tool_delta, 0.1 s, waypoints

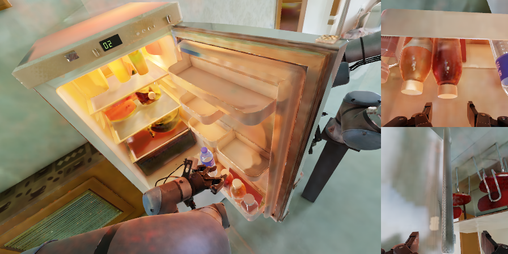R 234 568 363, -24 50 -83, 96 0 -28, 88. L -42 647 372, 68 51 53, -61 1 79, 53. Camera 808, -18 68 71, 97 25 0

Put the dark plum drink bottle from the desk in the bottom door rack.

R500500500500500500499 L493499468500500500501
